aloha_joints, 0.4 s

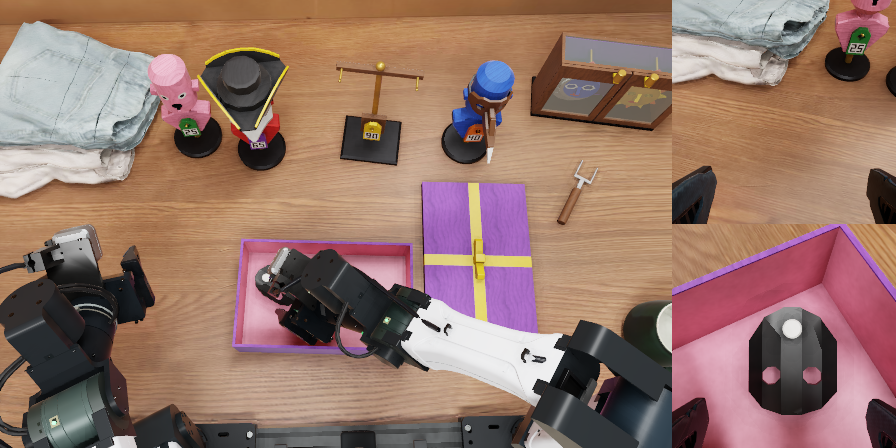R joints 56 93 43 3 -4 -3, 217 88 72, 33 58 -74, 87 -50 -1, 73. L joints 26 34 33 -34 12 8, 234 321 203, 81 15 -57, 19 -98 1, 72. Camera 34 33 899, 33 -1 -94, -2 -100 0
[0.447, 0.598, 0.572, -0.597, 0.207, 0.141, 0.79, 0.977, 1.630, 0.748, 0.047, -0.063, -0.052, 0.80]

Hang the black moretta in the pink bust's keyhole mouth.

[0.447, 0.598, 0.572, -0.597, 0.207, 0.141, 0.79, 0.977, 1.733, 0.781, 0.115, -0.061, -0.054, 0.81]
